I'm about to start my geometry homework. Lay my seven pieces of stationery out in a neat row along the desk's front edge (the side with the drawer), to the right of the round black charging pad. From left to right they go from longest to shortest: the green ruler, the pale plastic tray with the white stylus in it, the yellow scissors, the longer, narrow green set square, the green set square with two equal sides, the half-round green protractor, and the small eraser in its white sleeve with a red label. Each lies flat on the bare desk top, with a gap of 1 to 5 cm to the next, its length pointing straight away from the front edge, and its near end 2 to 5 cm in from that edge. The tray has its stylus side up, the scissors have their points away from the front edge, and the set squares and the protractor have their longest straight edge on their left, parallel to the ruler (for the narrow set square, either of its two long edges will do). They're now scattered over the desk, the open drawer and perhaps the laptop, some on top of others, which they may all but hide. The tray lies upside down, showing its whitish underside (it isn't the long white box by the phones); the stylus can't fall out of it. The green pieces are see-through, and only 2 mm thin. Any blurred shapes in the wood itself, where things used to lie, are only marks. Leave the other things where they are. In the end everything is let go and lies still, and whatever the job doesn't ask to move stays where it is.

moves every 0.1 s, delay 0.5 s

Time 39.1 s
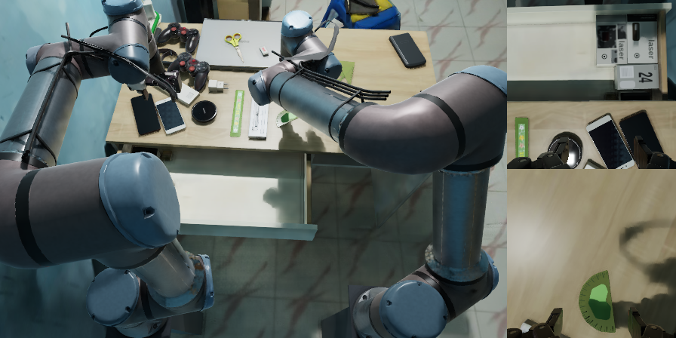C563 R522735428500600500532500405071 L429700406500600500400500508072

hold
R499513499500496500500
R497527497500491500500
R497538497500489500500
R498544496500488500500
R499541497500491500500
R500535498500494500500
R500526499500496500500
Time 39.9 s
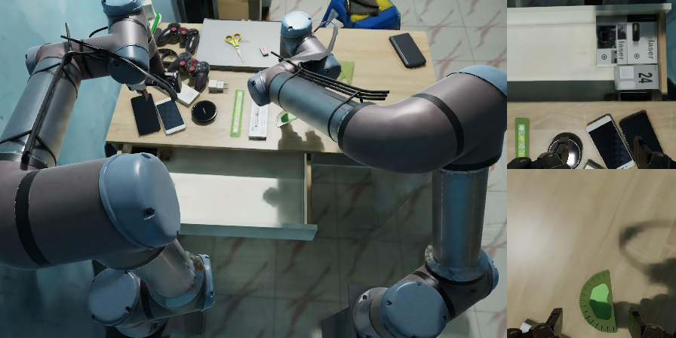C563 R521737428500600500534500406071 L429700406500600500400500508072

R500519499
R500513499
R500509499
R500507499
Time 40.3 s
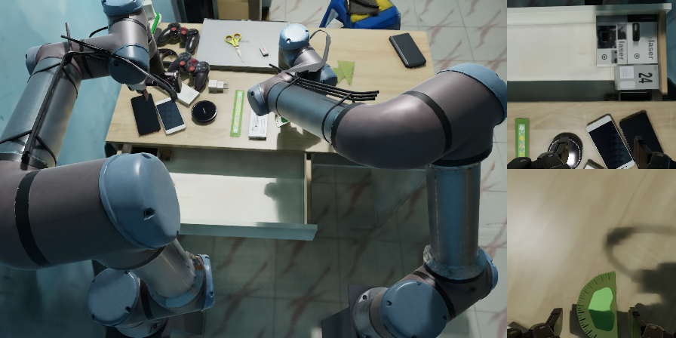C563 R521746427500600500542500409071 L429700406500600500400500508072

R501505499
R501504499
R501503499
R501502499
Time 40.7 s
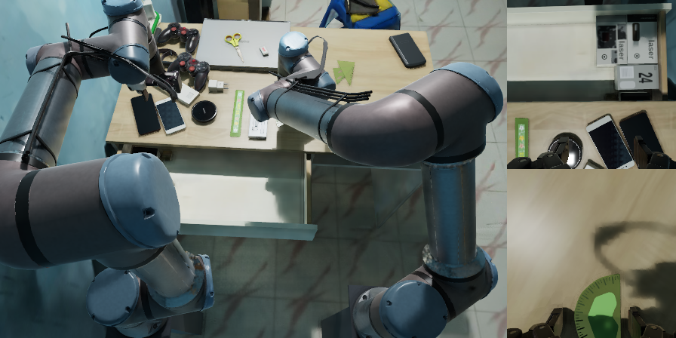C563 R521751427500600500544500410071 L429700406500600500400500508072

R501502499
R501502499
R501502499
R501502499
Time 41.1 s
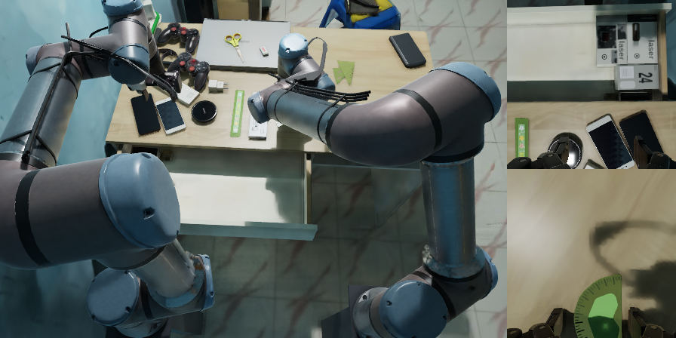C563 R520751427500600500544500410071 L429700406500600500400500508072

R501502499
R501500499
R502497499
R502495499
R502495499
R502495499
R501496500
R501496500
R500497500
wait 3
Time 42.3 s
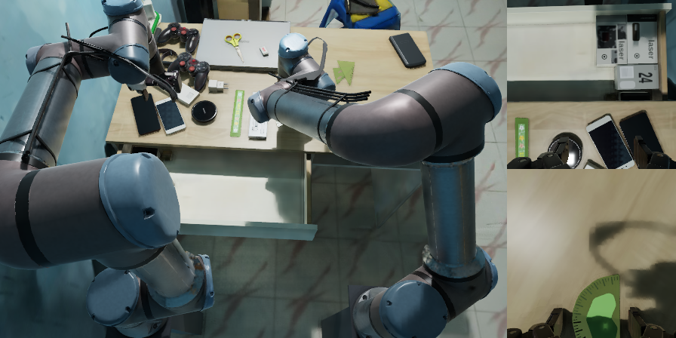C563 R521751427500600500544500410071 L429700406500600500400500508072

hold
hold
R500502500500500500491
R500502500500500500491
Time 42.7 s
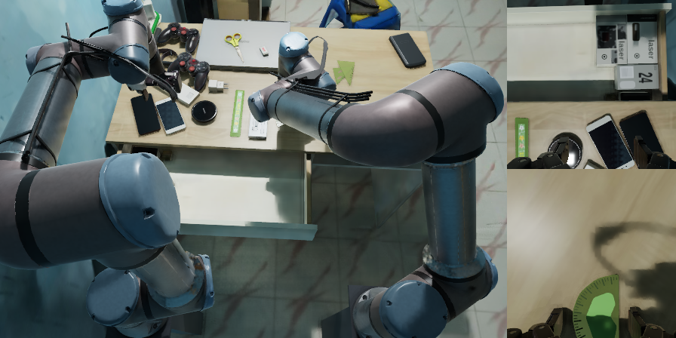C563 R521750427500600500544500410071 L429700406500600500400500508072

R500502500500500500485
R500502500500500500485
R500502500500500500484
R501503499500500499489
R501502499500500499486
R501501499500500499489
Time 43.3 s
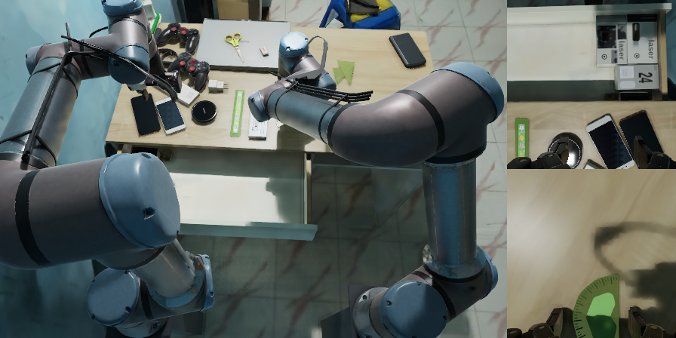C563 R521750427500600500544500410067 L429700406500600500400500508072

R500500499500500500483
R500499499499500500486
R501487498499500500460
R501476497499500500460
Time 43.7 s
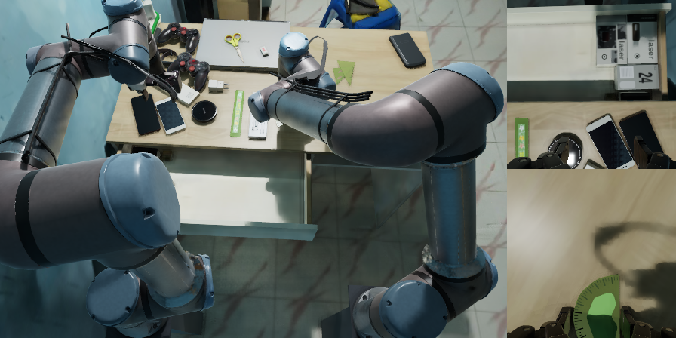C563 R521750427500600500544500410054 L429700406500600500400500508072

R500466498500500500460
R499457500
R499465500
R499474501
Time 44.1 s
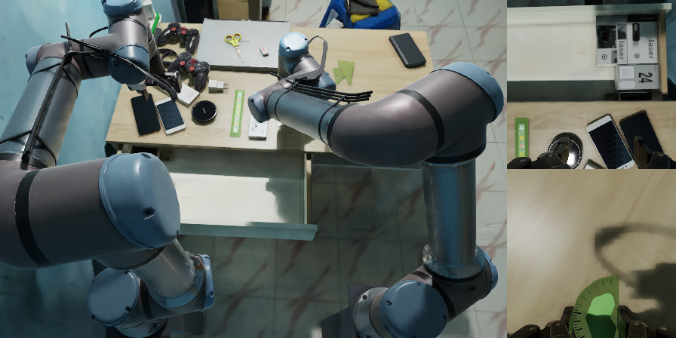C563 R521750427500600500544500410049 L429700406500600500400500508072

R499483501
R499489501
R499493501
R499494501
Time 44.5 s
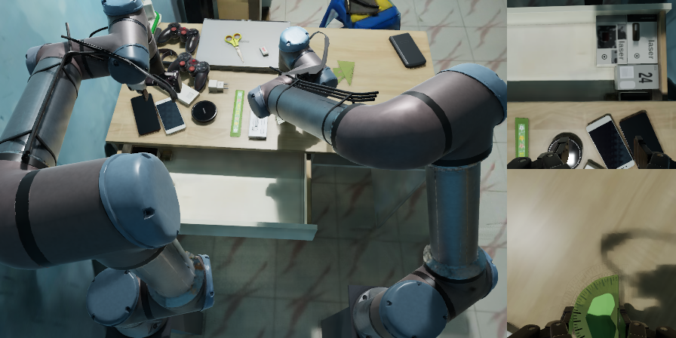C563 R521744426501600499544499410049 L429700406500600500400500508072

R499496501
R500497501
hold
hold
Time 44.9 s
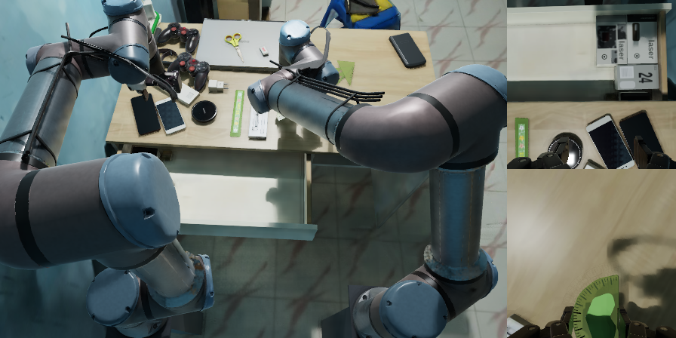C563 R521740426501600500544499410049 L429700406500600500400500508072

hold
hold
hold
R513494496500515500490
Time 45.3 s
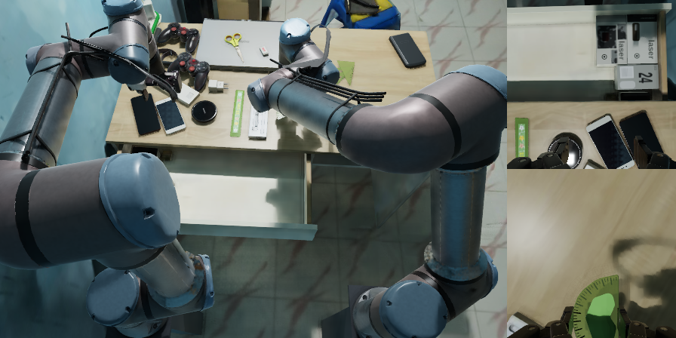C563 R521739427500600500544500410049 L429700406500600500400500508072

R526487493500530500490
R543487488500546500490
R557489484500556500490
R565493481500562500490
R570496480500565500490
R572498479500566500490
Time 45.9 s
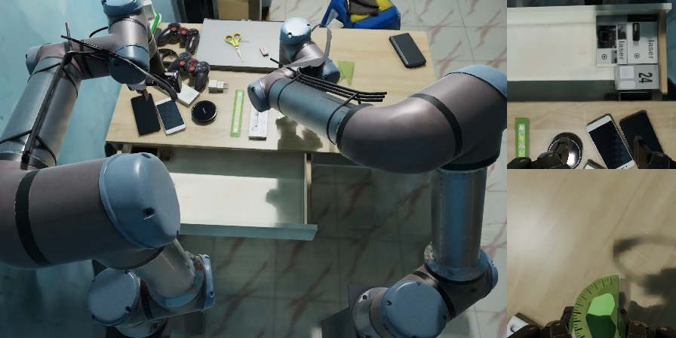C563 R522738426500600500539500408049 L429700406500600500400500508072

R574499479500567500490
R574500479500568500490
R574500479500568500490
R574501479500568500490
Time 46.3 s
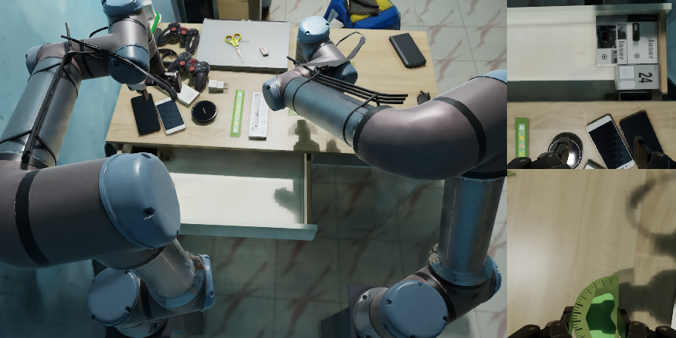C563 R536735423500600500493500400049 L429700406500600500400500508072

R574501479500568500490
R572509479500567500490
R570516480500567500490
R558528483500559500490
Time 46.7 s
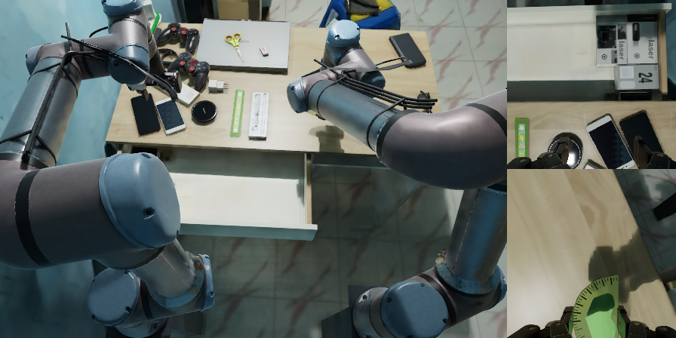C563 R554735418500600500440500420049 L429700406500600500400500508072

R546537487500550500490
R530539491500535500490
R518539494500522500490
R509531496500512500490
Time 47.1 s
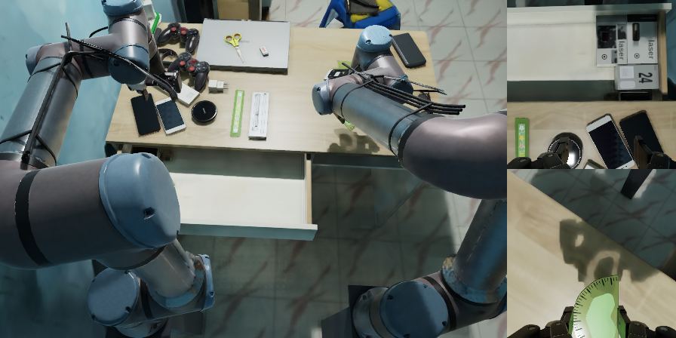C563 R572736413500600500406500465049 L429700406500600500400500508072

R505524497500506500490
R502516498
R501510498
R501506499
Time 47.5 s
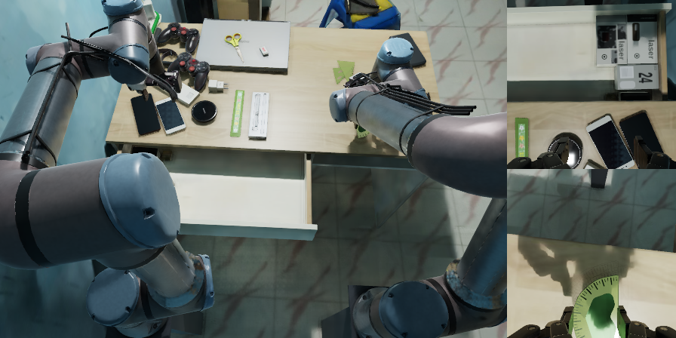C563 R582744410500600500400500503049 L429700406500600500400500508072

R500504499
R500503499
R500503499
R500502499
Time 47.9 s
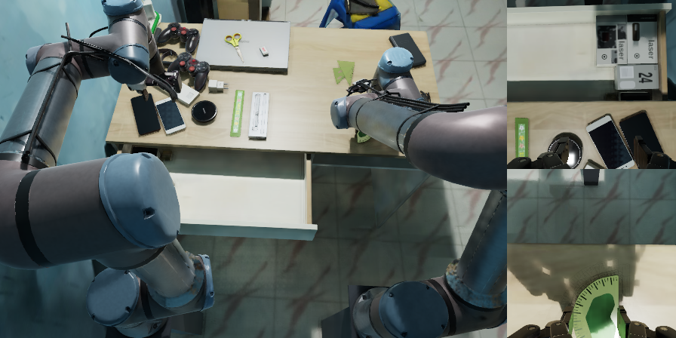C563 R583749410500600500400500508049 L429700406500600500400500508072

hold
hold
hold
hold
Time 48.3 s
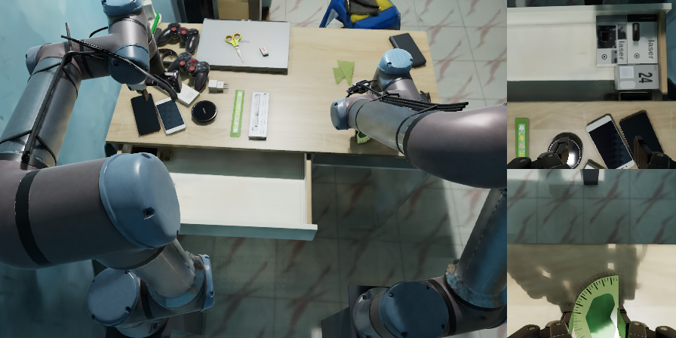C563 R583749410500600500400500508049 L429700406500600500400500508072

hold
R500500500500500500514
R500500500500500500513
R500500500500500500513
R500500500500500500513
R500482503500499500513
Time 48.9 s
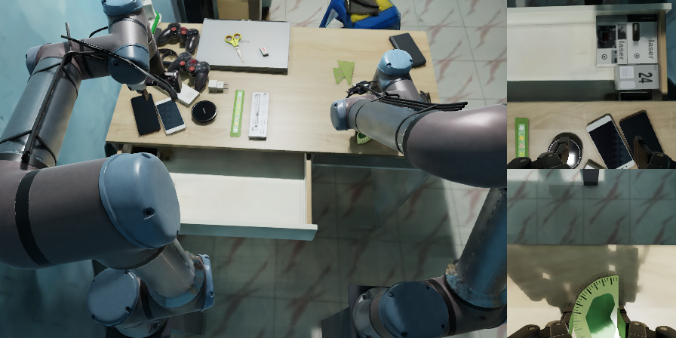C563 R583750409500600500400500508049 L429700406500600500400500508072

R500464506500497500500
R498453531500494500516
R496447555500491500516
R495459579500489500516
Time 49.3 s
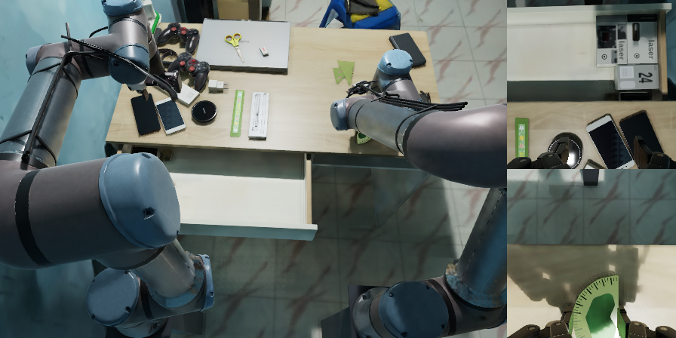C563 R583750409500600500400500508062 L429700406500600500400500508072

R494472597500487500516
R494485607500486500509
R493493613500485500500
R493497612500486500500
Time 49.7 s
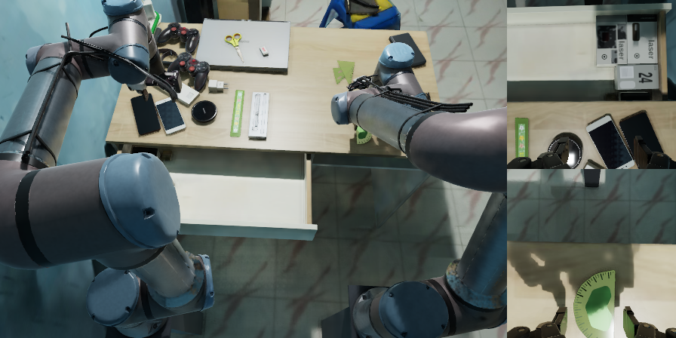C563 R583742413500600500400500505062 L429700406500600500400500508072

R494499610500486500500
R494500601500487500500
R495501592500488500500
R496501579500490500500
